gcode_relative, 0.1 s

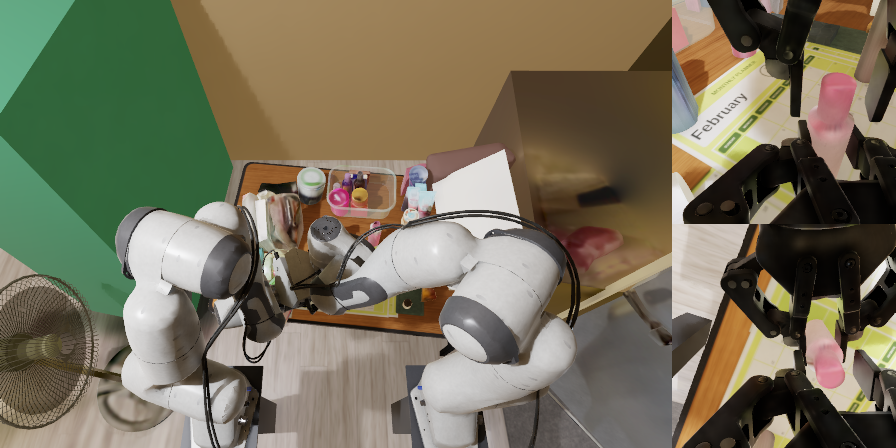R 303 21 87, -1 0 -100, 95 32 -1, 42. L 304 18 45, 37 -83 -41, -91 -41 0, 31. Camera -92 5 1207, 47 -1 -88, -1 -100 1

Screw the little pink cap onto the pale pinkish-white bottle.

T1 G91 G1 X-0.1 Y0.1 Z7.8 A0.1 B0.1 C2.0 S42.5
T2 G91 G1 X-1.2 Y0.0 Z-0.7 A-0.1 B0.1 C-0.1 S56.1
